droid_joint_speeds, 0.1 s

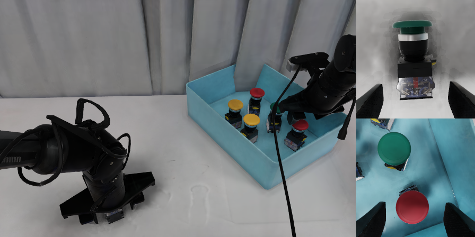R joints -2 128 -104 6 50 -18, 527 -300 105, 36 6 -93, 20 -98 2, 57. L joints -34 117 -69 14 41 -68, 340 111 35, 19 5 -98, 40 -92 3, 65. Camera -4 -12 576, 75 -1 -67, -2 -100 -1

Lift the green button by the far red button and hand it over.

[0.04, -0.13, 0.07, 0.00, -0.03, -0.02, 0.43, 0.01, 0.07, -0.07, -0.02, 0.05, 0.03, 0.34]
